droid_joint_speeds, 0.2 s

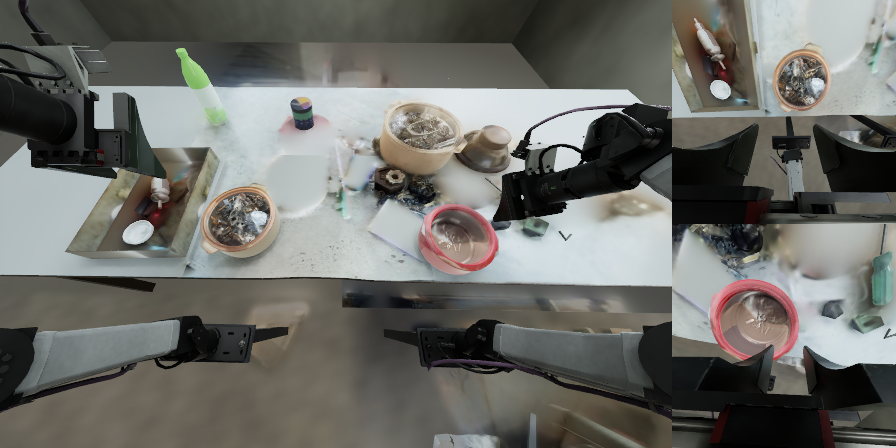R joints -23 88 75 -59 -11 -32, 291 -416 151, 36 6 -93, 19 -98 1, 47. L joints 11 86 110 -88 6 9, 274 350 311, 47 -2 -88, -1 -100 2, 87. Camera 47 -3 563, 46 1 -89, 2 -100 0

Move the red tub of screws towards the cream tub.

[-0.04, 0.10, -0.10, 0.14, -0.02, -0.12, 0.48, 0.00, 0.00, 0.00, 0.00, 0.00, 0.00, 0.00]
